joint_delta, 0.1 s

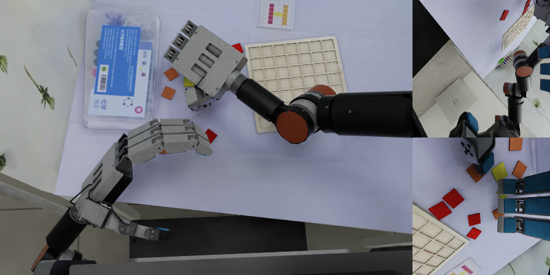R joints -48 106 156 35 -75 -39 -51, 489 40 17, 20 -21 -96, -95 -27 -14, 18, tips -99 -68 134, -90 -98 127, -65 -115 124, -40 -130 120. L joints -55 -93 -74 95 -138 -63 -81, 190 91 136, -35 -81 -47, 90 -43 8, 139, tips -105 37 147, -154 200 130, -124 217 129, -92 230 129. Camera 85 36 907, 28 -1 -96, -4 -100 0

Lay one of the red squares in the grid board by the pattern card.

R513507450478524488539502t500499500i500501499m500500500r500500500 L500500500500500500500503t500500500i500500500m500500500r500499500
